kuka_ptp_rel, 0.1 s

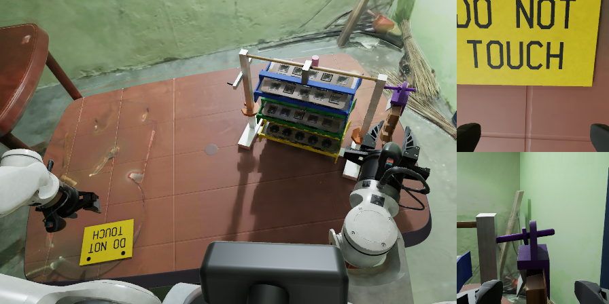R joints 71 91 -105 -144 -6 37 -32, 414 -229 294, 94 -35 -5, -35 -94 0, 45. L joints -81 -29 123 -97 57 -42 0, 299 517 100, 10 2 -99, -22 98 0, 67. Camera -4 -11 851, 54 17 -82, 9 -99 -14

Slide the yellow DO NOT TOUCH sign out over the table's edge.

R: GRIP(46.5)
L: PTP_REL {A1 0.96, A2 1.11, A3 -0.83, A4 0.65, A5 0.51, A6 0.16, A7 -0.26}
L: GRIP(82.4)
